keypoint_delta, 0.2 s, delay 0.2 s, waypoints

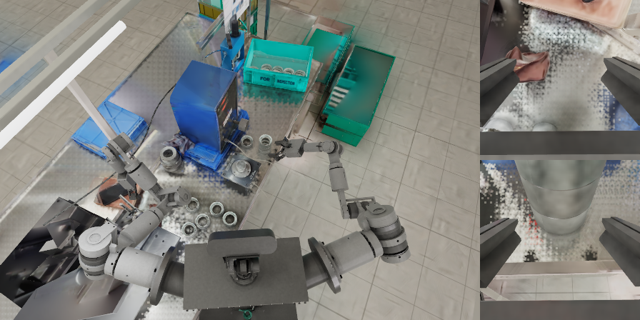R 149 1356 772, -66 67 35, 46 0 89, 73. L -509 1252 499, 1 100 -2, -5 2 100, 74. Camera 1390, -2 89 46, 100 2 0

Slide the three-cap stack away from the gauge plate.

R491508504498501496502500504 L500500500
